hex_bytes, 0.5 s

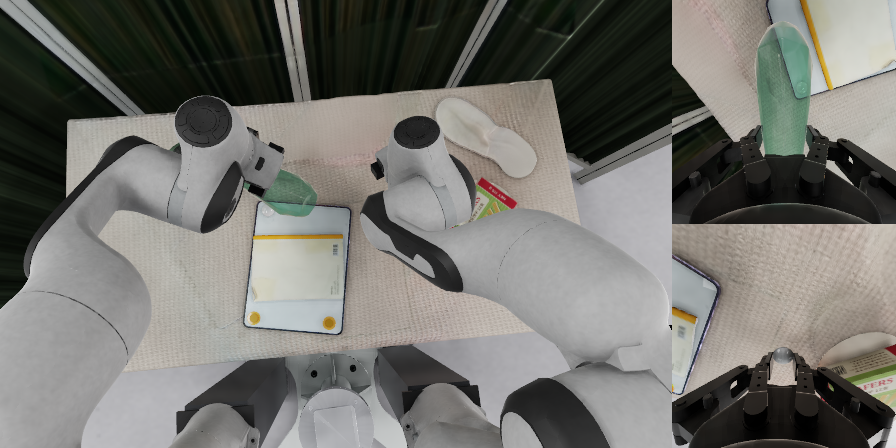R 161 915 177, 12 97 -21, 89 -1 46, 27. L -186 812 252, -7 99 11, -40 8 -91, 56. Camera 985, 0 98 17, 100 0 0

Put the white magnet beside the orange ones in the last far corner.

93D58C7A086D80C9C0FFF5F5A6773C83C3A2955CF6
